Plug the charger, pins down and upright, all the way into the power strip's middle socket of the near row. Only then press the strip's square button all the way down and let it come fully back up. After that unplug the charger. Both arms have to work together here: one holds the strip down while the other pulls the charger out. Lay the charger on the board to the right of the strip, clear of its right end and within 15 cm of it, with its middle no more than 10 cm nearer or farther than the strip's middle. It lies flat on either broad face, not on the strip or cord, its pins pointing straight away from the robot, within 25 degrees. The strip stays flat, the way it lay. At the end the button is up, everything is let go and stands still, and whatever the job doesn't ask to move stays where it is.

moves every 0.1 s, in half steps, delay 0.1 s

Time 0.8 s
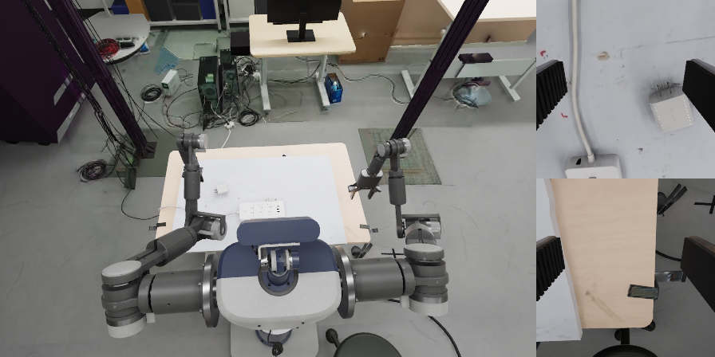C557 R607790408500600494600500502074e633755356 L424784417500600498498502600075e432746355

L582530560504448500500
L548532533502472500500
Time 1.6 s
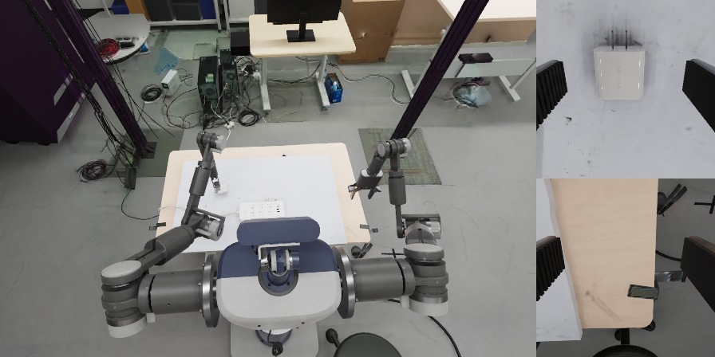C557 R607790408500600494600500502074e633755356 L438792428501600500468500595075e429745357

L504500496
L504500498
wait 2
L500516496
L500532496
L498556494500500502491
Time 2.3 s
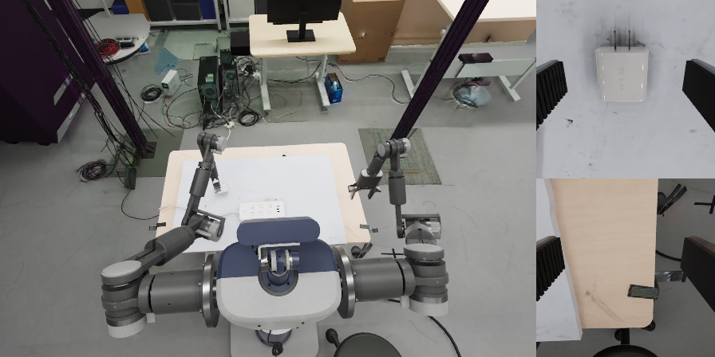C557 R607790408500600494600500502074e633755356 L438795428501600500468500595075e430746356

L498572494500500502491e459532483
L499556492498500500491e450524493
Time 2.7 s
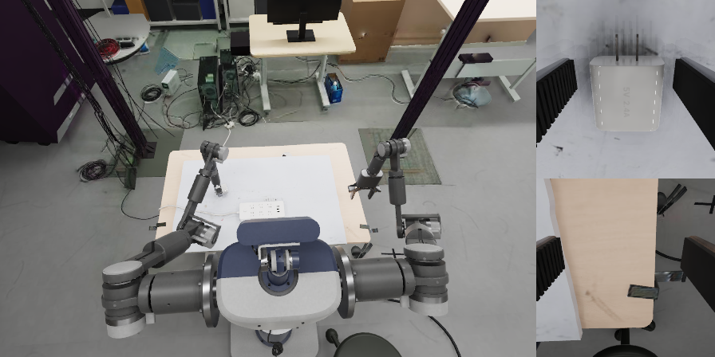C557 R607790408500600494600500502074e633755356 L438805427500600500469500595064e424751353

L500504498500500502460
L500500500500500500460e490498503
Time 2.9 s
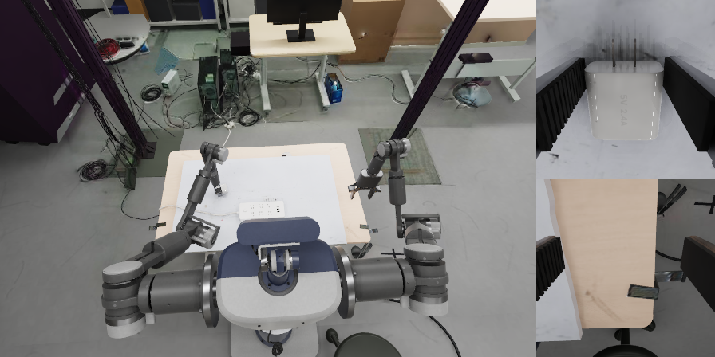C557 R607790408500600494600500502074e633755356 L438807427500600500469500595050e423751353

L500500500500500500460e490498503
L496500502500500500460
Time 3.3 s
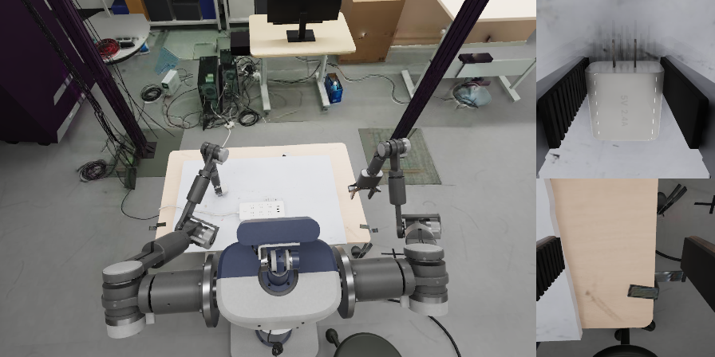C557 R607790408500600494600500502074e633755357 L438807427499600500469500595047e422751353

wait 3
R486496501500506500500 L500486500
R472494502500510502500 L500470500
R442486504498518504500 L526450496502498494490e487488513
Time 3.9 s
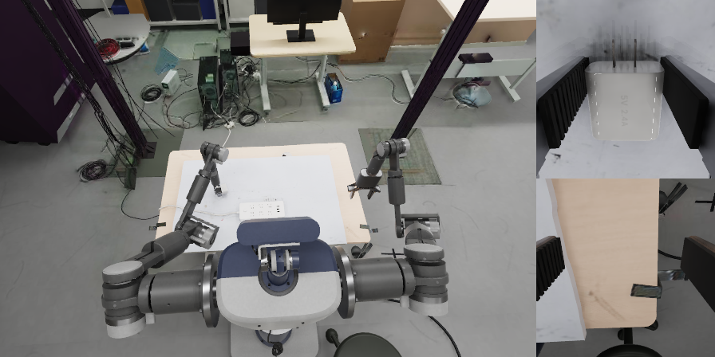C557 R604789408499600494600501498074e630755358 L437804427499600500469500595047e422750354

R418478504498528504500 L551434490505498488490e491490509
R391472506498534506500 L582448480507502480490
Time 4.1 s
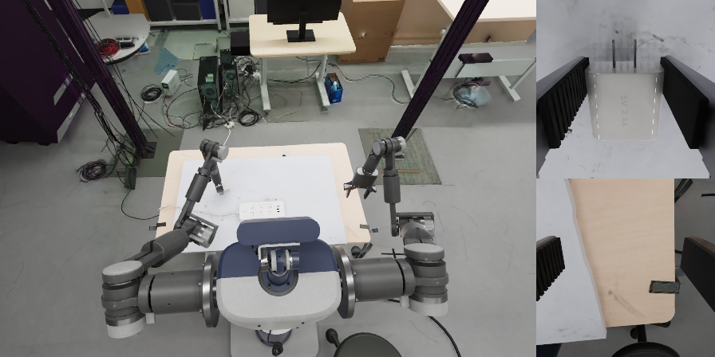C557 R599788408498600493599501490074e625755359 L442799425503600501468500595047e421750355

R377468505497538508500e412488530 L614468472510500473490
R371466507497538508500e410484526 L627476465510500471490
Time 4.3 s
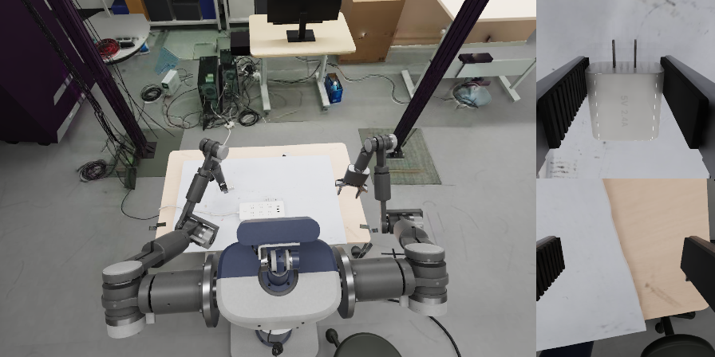C557 R588785409496600493597502474074e616755362 L451794424510599504468499595047e424751353

R377468507498538506500 L627476461508502470490e525532464
R371466505497538508500 L629476459508500468490e516532465
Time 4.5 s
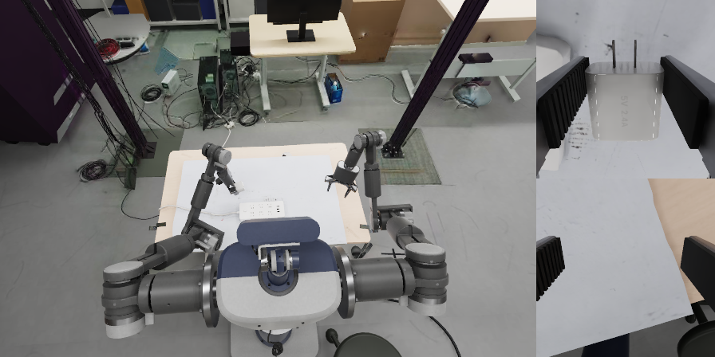C557 R572781410492599493589504456074e604753365 L469790419525596508467500594047e429755348

R371466505495538508500 L621478462510502471490
R371466505493538508500 L609482464508502474490
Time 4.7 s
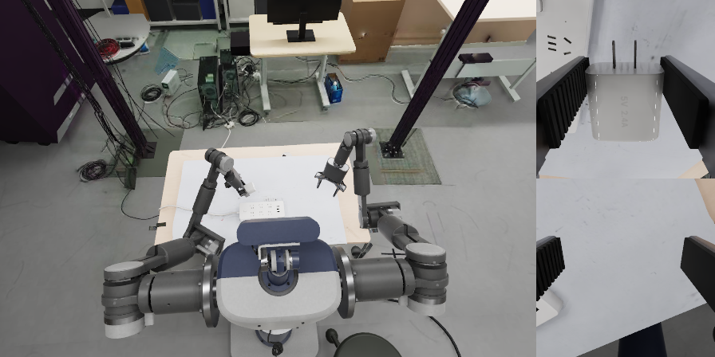C557 R562778410489599492583505445074e595751366 L477788416532594511467500594047e431757346

R371466503493538508500 L603482467506500476490
R372466501491538507500e412462502 L572490475503500484490e491518481
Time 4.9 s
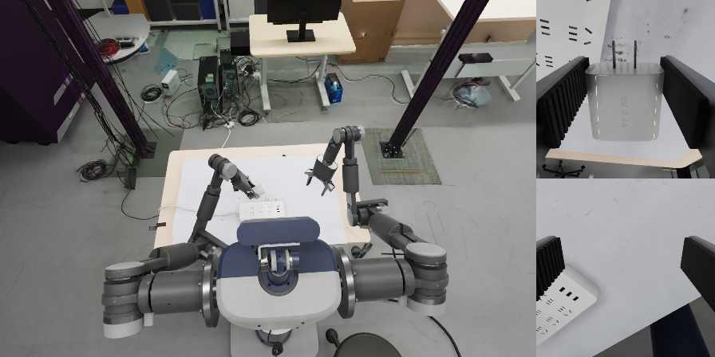C557 R550775410486599491574504432074e584748366 L489786413541590514467500594047e434760341

R372466501491536507500e422456503 L541494483503500490490e480512493
R375466503492536505500 L515500493
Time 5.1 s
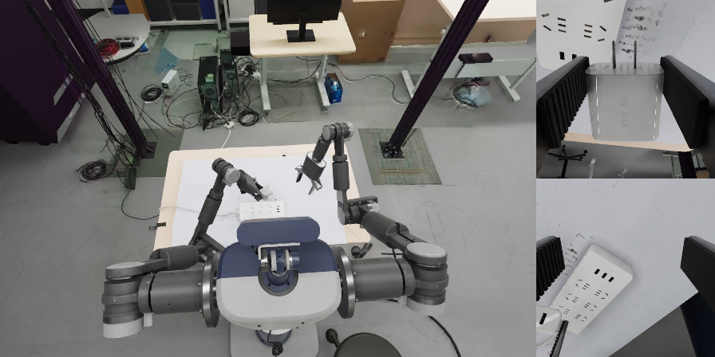C557 R533771411482598491559503419074e573743366 L497784411547587516467501594047e434762340

R376464501492538505500
R386474500494534506500
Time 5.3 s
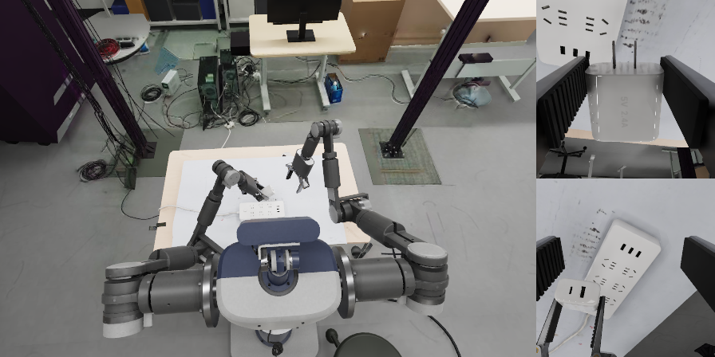C557 R524769412480598491549502413074e566739365 L498785410547587516467501594047e433762339

R398484499494528506500e462468497 Le475498512
R438504496496514504500e500490506 Le471498514
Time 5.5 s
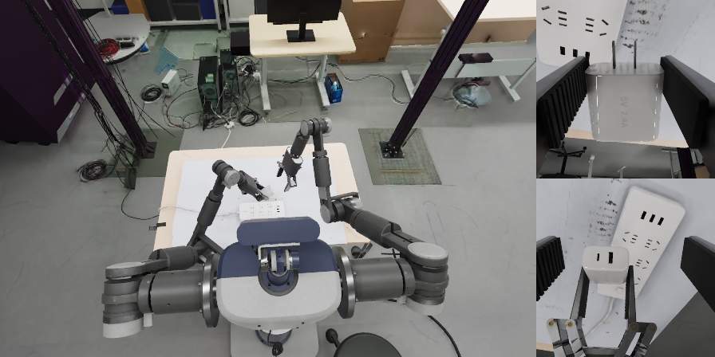C557 R509766412476597491533499406074e559735364 L498785410548586516467502594048e431762340

R480522497 L494502502
R494518498
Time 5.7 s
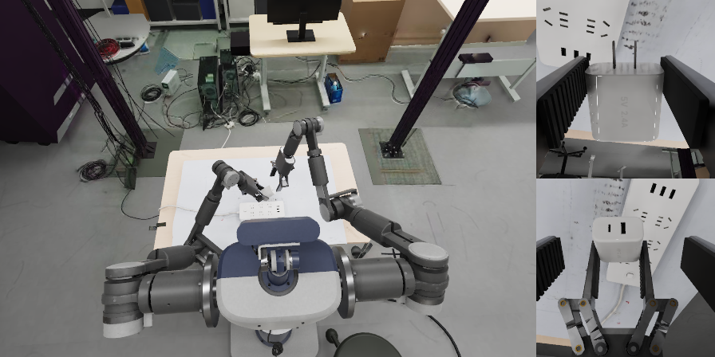C557 R507768412476597492533500406074e559735364 L497785410547587516467501594048e430762340

R498506498 L504498498
Re508500505
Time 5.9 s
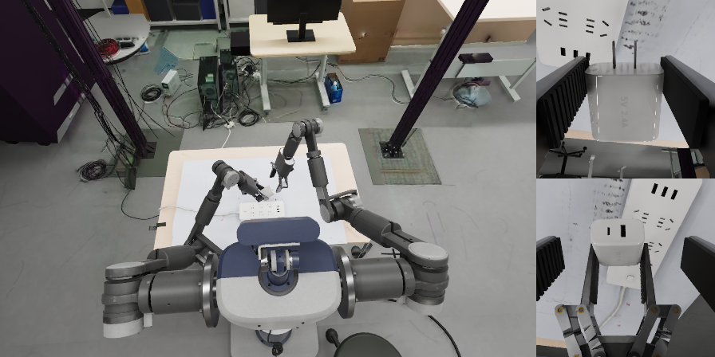C557 R507768412476597491533500406074e559735364 L497785410547587516467501594048e430762340

hold
R504500502
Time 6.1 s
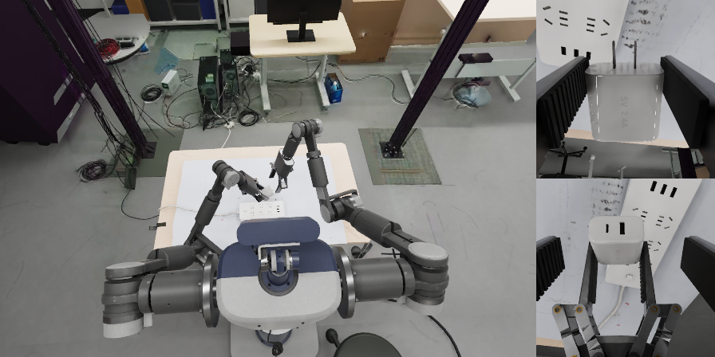C557 R506769412476597491533500406074e560735364 L498785410547587516467501594048e430762341

hold
hold
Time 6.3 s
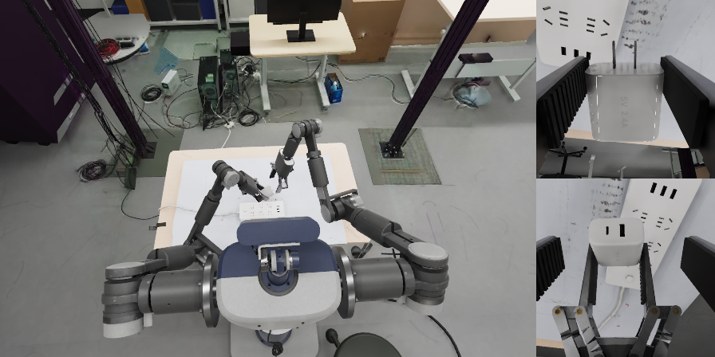C557 R506769412476597491533500406074e560735364 L498785410547587516467501594048e429762341

hold
R494512502
R488524503
R482540499500498498492
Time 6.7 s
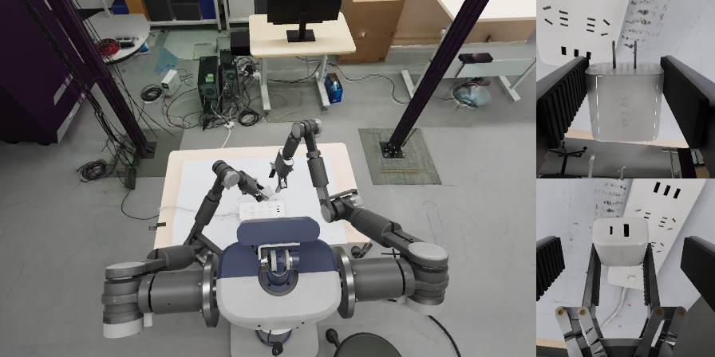C557 R506770412476597492533500406074e560736364 L498785410547587516467501594048e429762341

R480554497500498496492e526514506
R486544495498498498491e535512512
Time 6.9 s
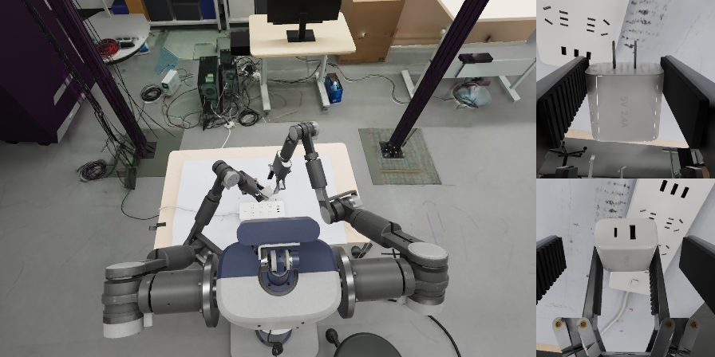C557 R501776411476597491534500406067e561737364 L498785410547587516467501594048e429762341

R504532498
R502514500500500500460
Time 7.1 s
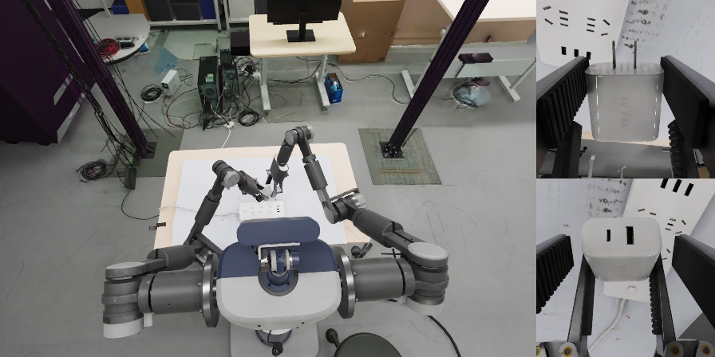C557 R502780412477597490534499406065e563738365 L498785410547587516467501594048e429762341

R500504498500500500460
R500502498500500500460
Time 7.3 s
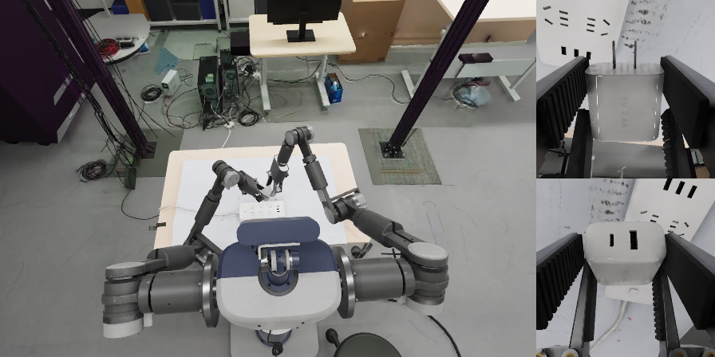C557 R502780412477597491534499406048e564738365 L497785410547587516467501594048e429762341

R500500500500500500460
R500500500500500500460
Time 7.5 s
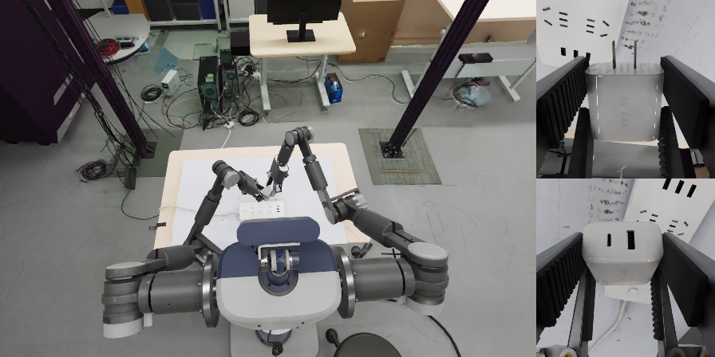C557 R502780412477597491534499406048e564738365 L497785410547587516467501594048e429762341

R500500500500500500460
hold
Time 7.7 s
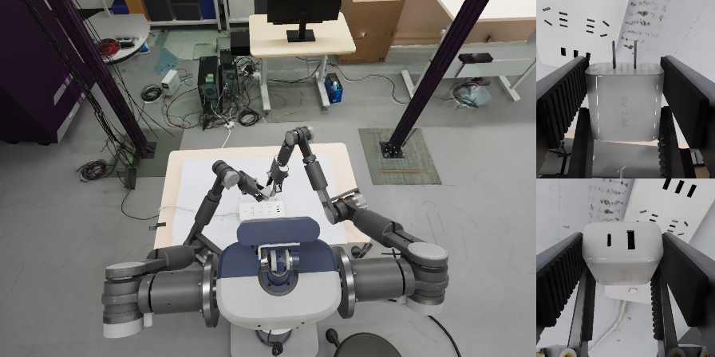C557 R502780412477597491534499406048e564738365 L497785410547587516467501594048e429762341

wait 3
L500500500500500500514
L500500500500500500513
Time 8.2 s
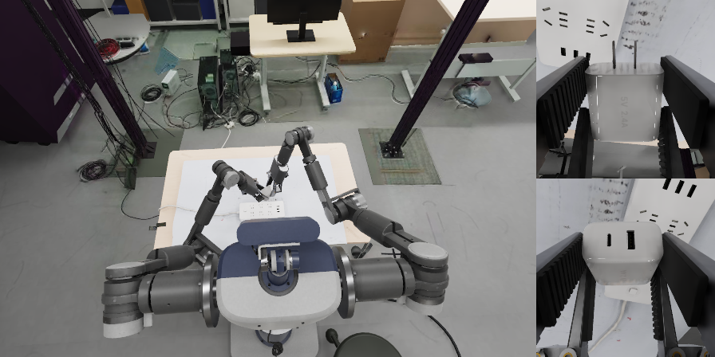C557 R502780412477597491534499406048e564738365 L497785410547587516467501594048e429762341

L500500500500500500512
L500500500500500500505
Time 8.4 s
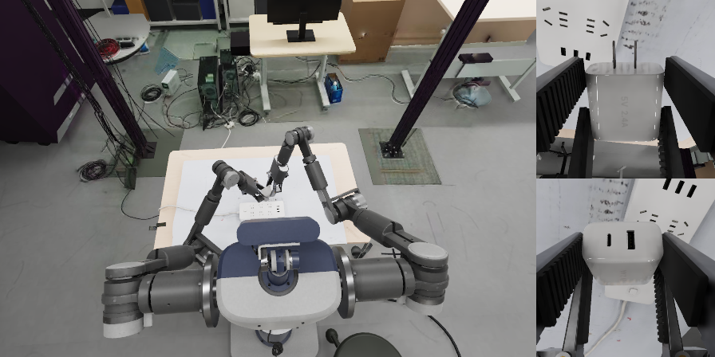C557 R502780412477597491534499406048e564738365 L497785410547587516467501594058e429762341

hold
hold
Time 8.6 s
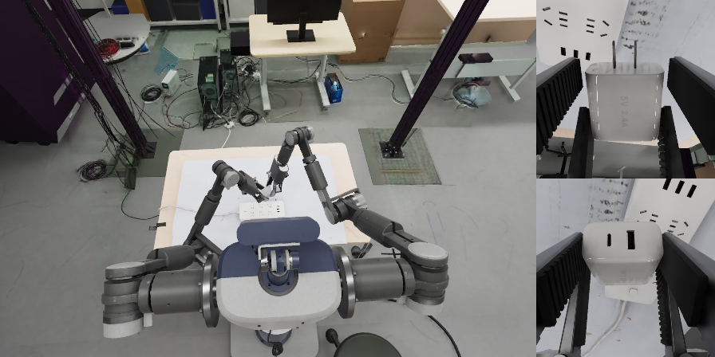C557 R502780412477597491534499406048e564739365 L498785410547587516467501594058e429762341

hold
R512492505 L486502495500500500508
R522486508502498500490 L472504492500500500508
R512488499518480495490 L447508482500518504514
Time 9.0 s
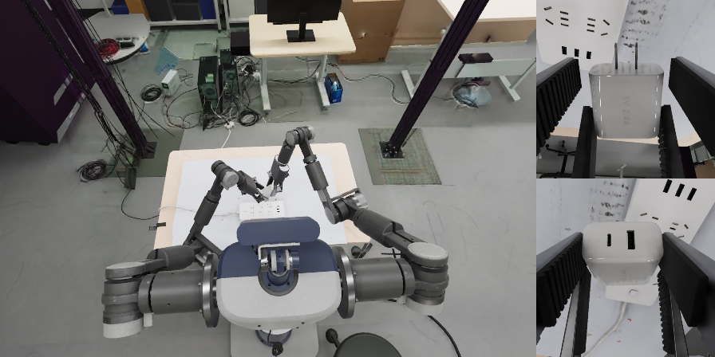C557 R504780412477597491535500406048e565739365 L496785409548586516467500594063e427763340

R497492490533464490490e534514506 L428512473502536506511
R483494481543456487490e540516505 L413510476501556508508
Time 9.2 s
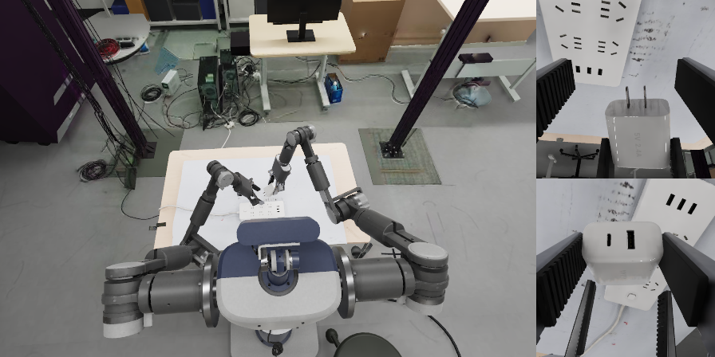C557 R504778412480598497544507410048e567740365 L491786406548587511478500597069e424763341

R485500479551448484490 L408510471501574510500e400458555
R476500472551446484490 L413508482501566510500e410452552
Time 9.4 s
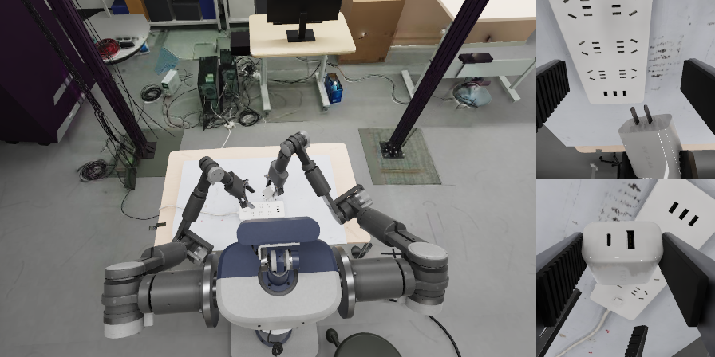C557 R502778410484598511559518422048e571742365 L483787402547588499504499600072e415760345

R474500470551446484490 L421508482501558510500
R474502468548448473490e517488513 L447506490502538506500
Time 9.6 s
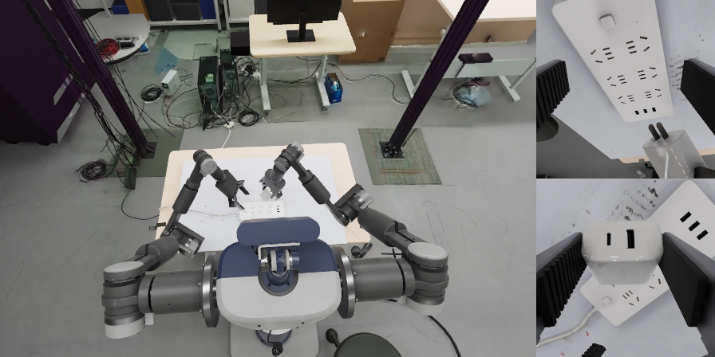C557 R499777407486595527575528440047e573743365 L474788400543590489529499596073e407756350

R476502468545452463490e496466522 L468502496500522504500
R476494476545454459490 L484502497500512502500
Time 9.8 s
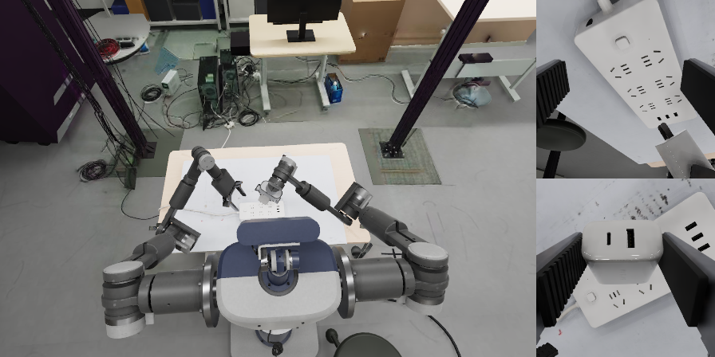C557 R497778404490591541588527461047e574743366 L469788399539591484540499591073e403753352

R470494472545454459490 L494500502
R472494474541458465490
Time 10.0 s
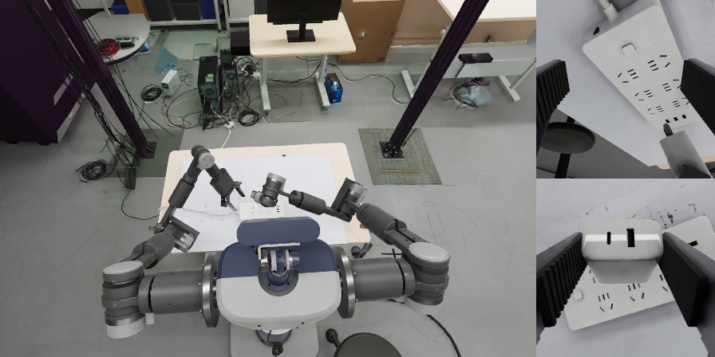C557 R493777401495581558598516486047e571738367 L468788398538591482543499590073e403752353

R476496476534464470490
R485510485521478481490 Le488494505
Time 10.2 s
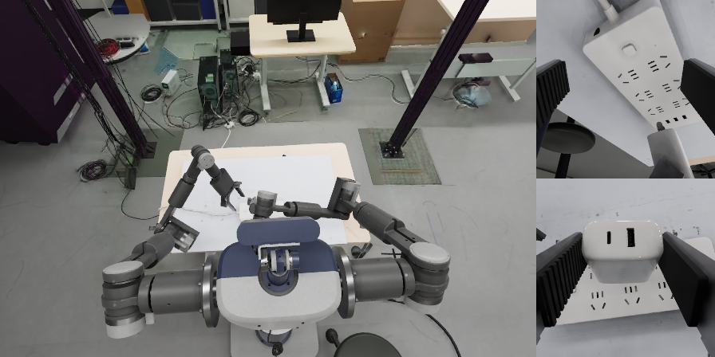C557 R492777399496575565600508498047e569736367 L468788398538591482543499590073e402752353

R491522491509488491490 Le486492505
R496514496502496496490
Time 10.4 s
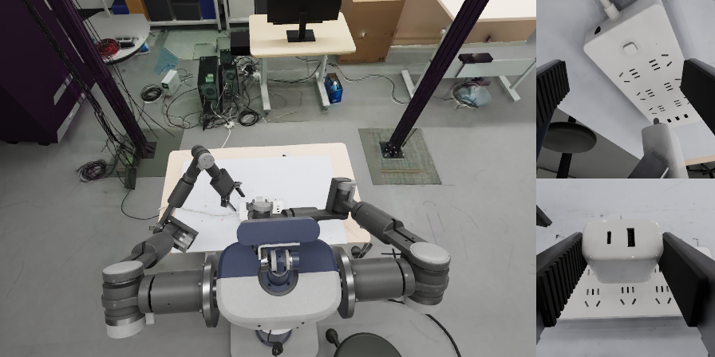C557 R491779398496571570600501506047e567736367 L468788398538591482544499590073e401752353

hold
hold
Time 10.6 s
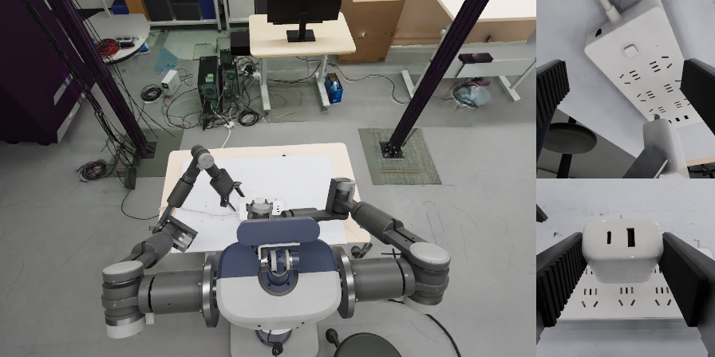C557 R490779398496571571600500506047e567736367 L468788398538591482544499590073e401751353

hold
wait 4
R502506498 L506506498500500500460
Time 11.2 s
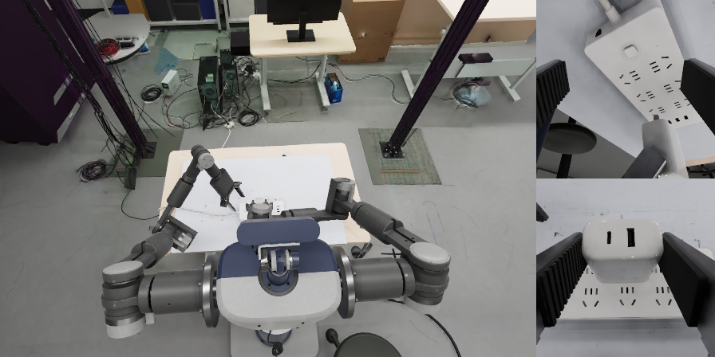C557 R490779398496571571600500506047e567736367 L468788398538591482544499590073e401751353

R502512498 L514512497500500500460
R506526496 L525522494498498500460
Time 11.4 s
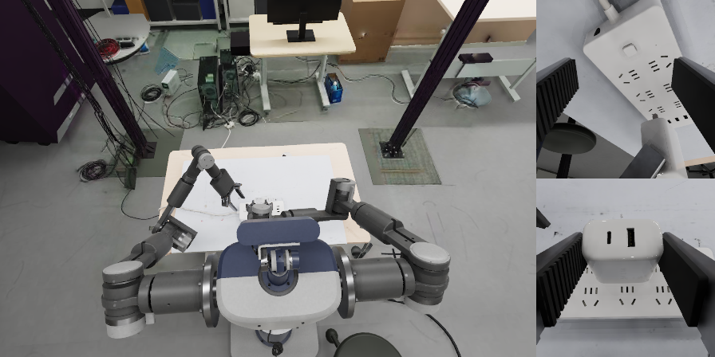C557 R490780397496571571600500506047e567736367 L468789398538591482544499590053e401752353

R508534495 L533532490498498500460
R508528495 L527528490498500500476
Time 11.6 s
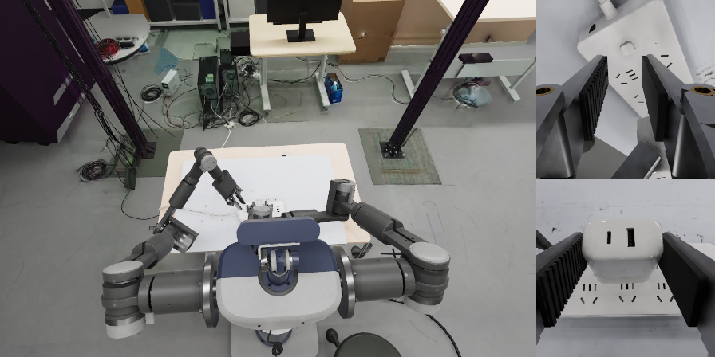C557 R491783397495571571600500506047e568737366 L471791398538591482543500590016e402753353

R506520494 L519518491498500500492
R502510498 L510508497
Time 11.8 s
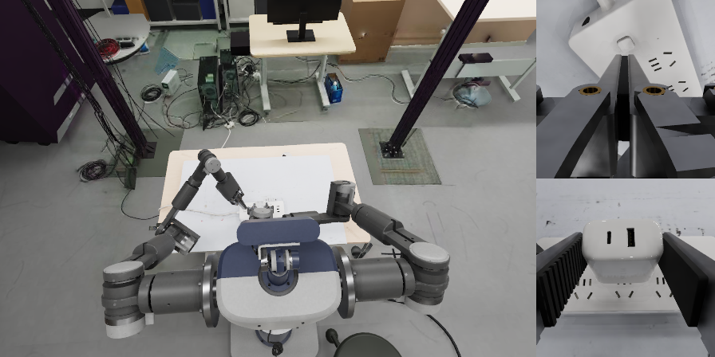C557 R492786396496571571600500506047e569739365 L474794397538591482543500590000e404754352

L504502496
Le492498501
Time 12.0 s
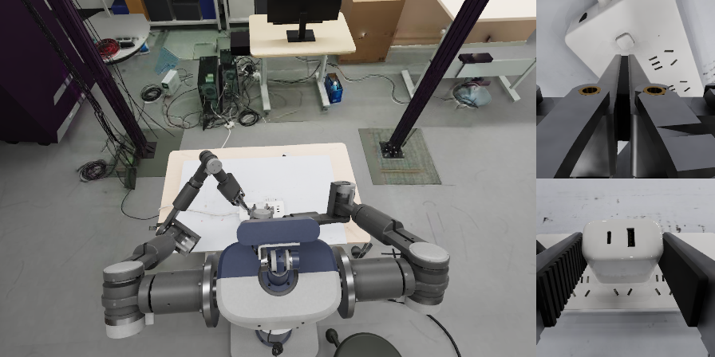C557 R492786396496571571600500506047e569739365 L474795397538591481543500590000e404754352

Le492496503
hold
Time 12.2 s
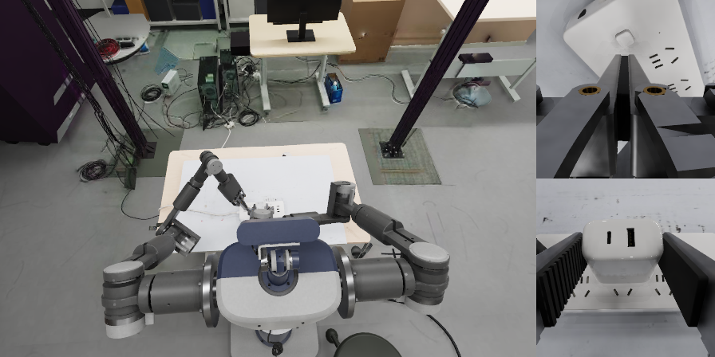C557 R492786396496571571600500506047e569739365 L475795396538591481543501590000e404754352

hold
hold
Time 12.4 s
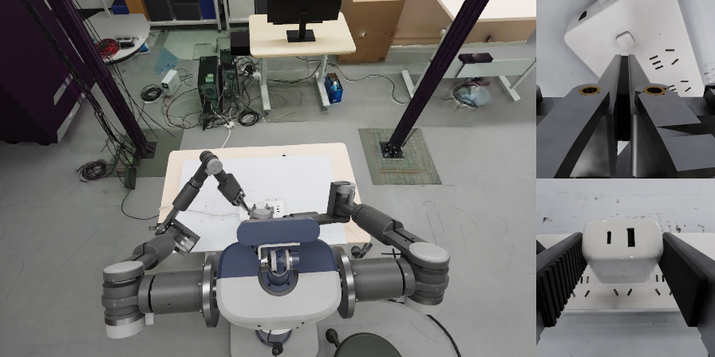C557 R492786396496571571600500506047e569739365 L475795396538591481543501590000e403754352

R500508498
R500516496
R500512498
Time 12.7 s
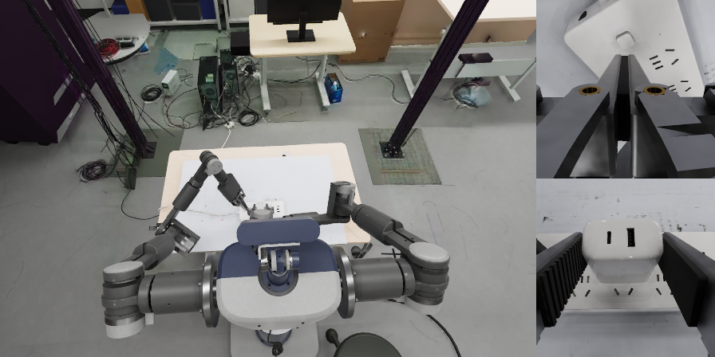C557 R492787396496571571600500506047e569740365 L475795396538591481543501590000e403754352

R500504500
R500500500
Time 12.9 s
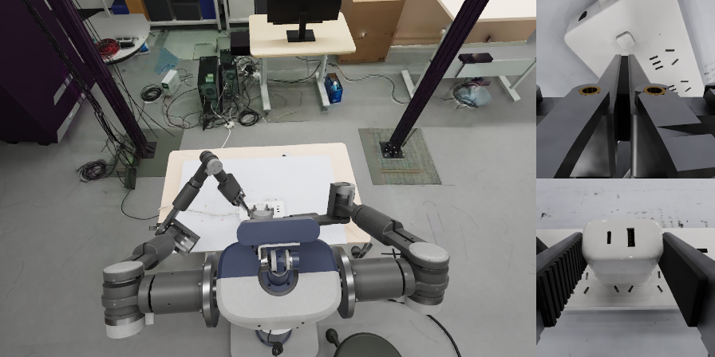C557 R492788396496571571600500506047e570740365 L475795396538591481543501590000e403754352

hold
R502504500
R502508500
R502508500
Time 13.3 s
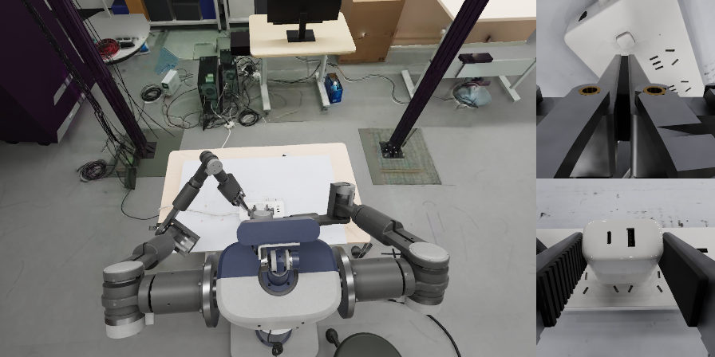C557 R492789396496571571600500506047e570740365 L475795396538591481543501590000e403754352

R500508500
R500504498
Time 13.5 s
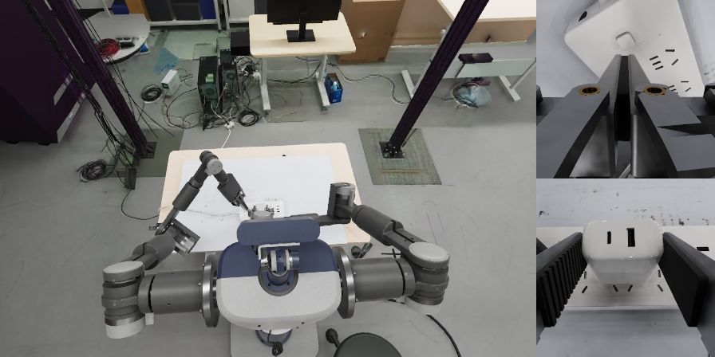C557 R492789396496571571600500506047e570741365 L475795396538591481543501590000e403754352

hold
hold
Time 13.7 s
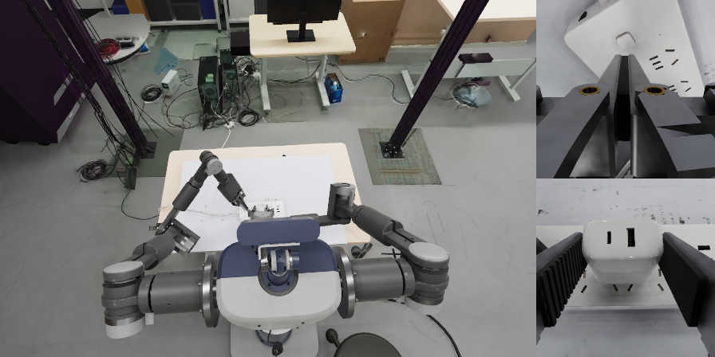C557 R492790396496571571600500506047e570741364 L475795396538591481543501590000e403754352

hold
R500506500
R500510500
R500514500
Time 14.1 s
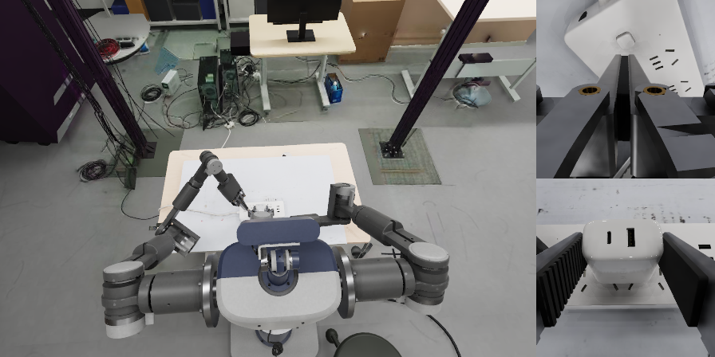C557 R492790396496571571600500506047e570741364 L475795396538591481543501590000e403754352

R500516500
R502514500
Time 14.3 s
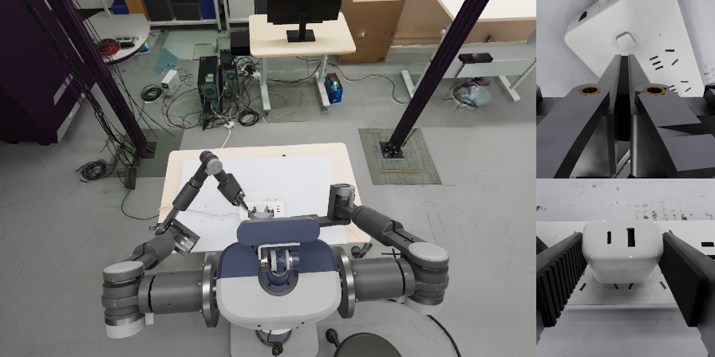C557 R492792396495571571600500506047e570742364 L475795396538591481543501590000e403754352

R502510500
R502504500e501514490
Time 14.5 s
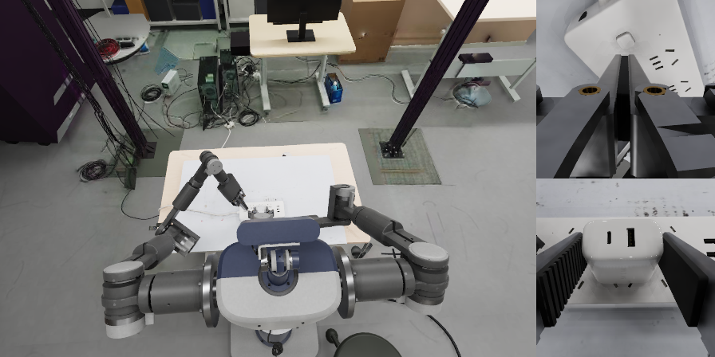C557 R492793396495571571600500506047e571743363 L475795396538591481543501590000e403754352

Re501512490
R500504498
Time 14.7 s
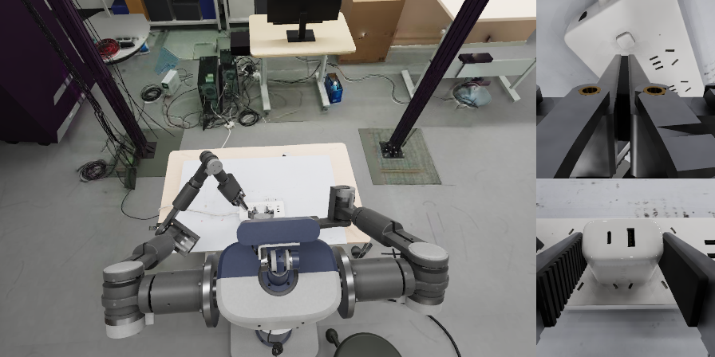C557 R492793396495570571600500506048e571744363 L475795396538591481543501590000e403754352

hold
hold
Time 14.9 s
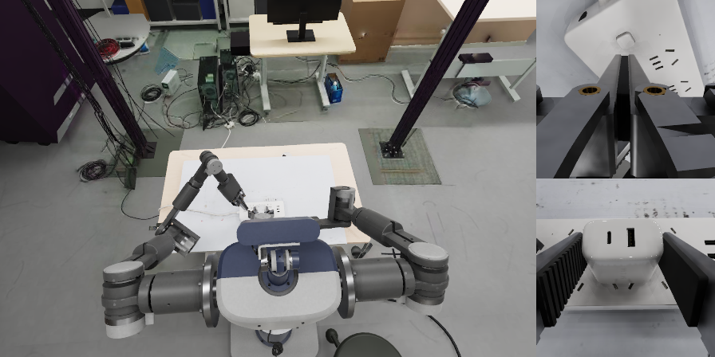C557 R492793396495570571600500506048e571744362 L475795396538591481543501590000e403754352

hold
hold
R500500500500500500514 L498508500
